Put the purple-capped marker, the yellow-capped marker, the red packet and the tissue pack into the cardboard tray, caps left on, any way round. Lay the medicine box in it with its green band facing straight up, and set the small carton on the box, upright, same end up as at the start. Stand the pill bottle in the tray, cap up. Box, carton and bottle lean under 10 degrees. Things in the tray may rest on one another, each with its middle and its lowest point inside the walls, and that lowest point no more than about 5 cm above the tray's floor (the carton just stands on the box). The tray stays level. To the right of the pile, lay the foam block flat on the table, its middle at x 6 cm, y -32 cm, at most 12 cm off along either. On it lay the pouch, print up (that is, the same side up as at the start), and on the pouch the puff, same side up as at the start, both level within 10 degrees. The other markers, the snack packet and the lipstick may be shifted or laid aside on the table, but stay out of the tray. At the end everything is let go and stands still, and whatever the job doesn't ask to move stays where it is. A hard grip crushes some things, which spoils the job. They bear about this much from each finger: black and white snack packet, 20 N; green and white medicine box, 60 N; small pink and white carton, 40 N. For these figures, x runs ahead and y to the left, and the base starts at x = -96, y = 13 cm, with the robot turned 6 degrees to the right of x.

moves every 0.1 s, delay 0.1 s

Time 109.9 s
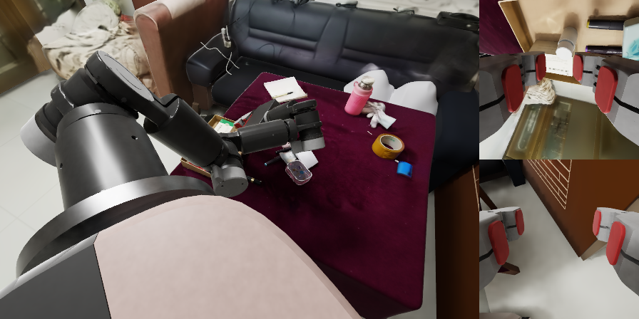C552 R672686212564566539552499415106e557625136 L495671417454572552445523419045e491606336 E558552

hold
hold
hold
hold
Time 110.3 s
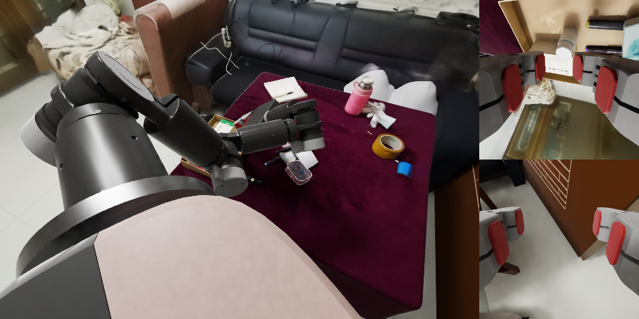C552 R672686212564566539552499415106e557625136 L495671417454572552445523419047e491606336 E558552

hold
hold
hold
hold
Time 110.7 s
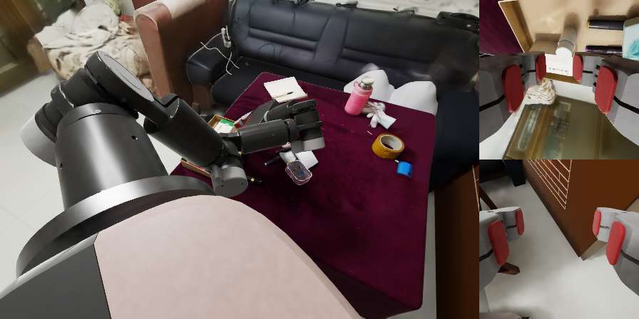C552 R672686212564566539552499415106e557625136 L495671417454572552445523419044e491606336 E558552

hold
hold
hold
hold
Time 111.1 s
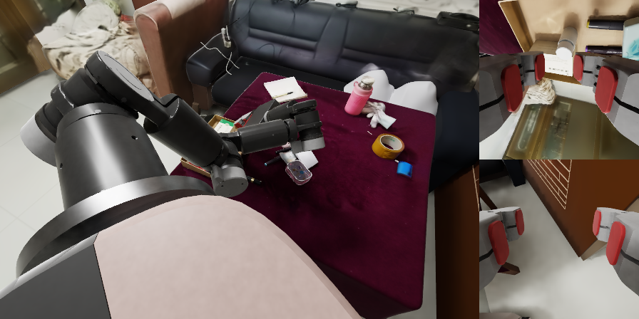C552 R672686212564566539552499415106e557625136 L495671417454572552445523419047e491606336 E558552

hold
hold
hold
hold
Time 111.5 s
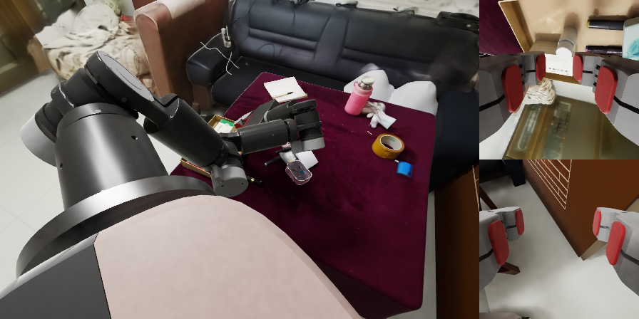C552 R672686212564566539552499415106e557625136 L495671417454572552445523419044e491606336 E558552

hold
hold
hold
hold
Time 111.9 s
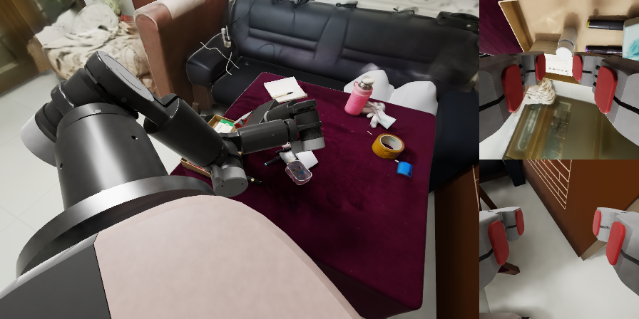C552 R672686212564566539552499415106e557625136 L495671417454572552445523419048e491606336 E558552

hold
hold
hold
hold
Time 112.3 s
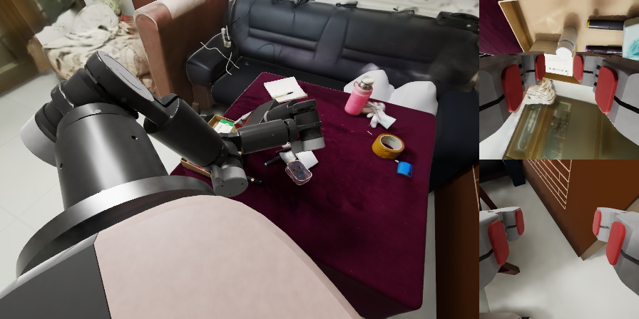C552 R672686212564566539552499415106e557625136 L495671417454572552445523419044e491606336 E558552

hold
hold
hold
hold
